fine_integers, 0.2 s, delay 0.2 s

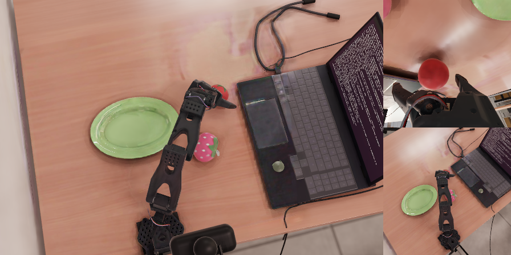R 291 -207 41, 48 -32 -81, 72 67 16, 81. Camera -308 6 1423, 35 -10 -93, -27 -96 0
29148,-20651,4129,10666,22920,-1269,8083

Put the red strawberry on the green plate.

29419,-21112,2893,10681,22956,-1261,8150
